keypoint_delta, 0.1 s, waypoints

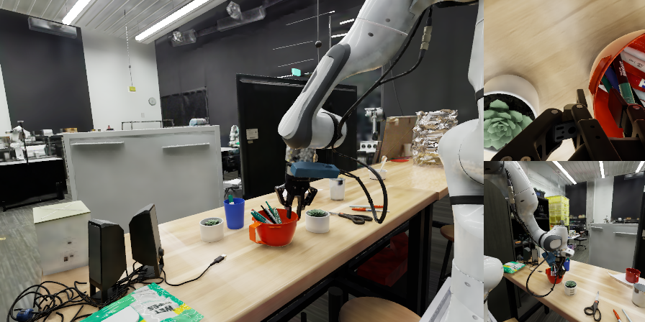R 150 275 740, -12 99 -2, -97 -13 -20, 30. Camera 351, -1 13 99, 100 5 0

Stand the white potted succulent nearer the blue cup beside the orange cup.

R503463500498501498498500499
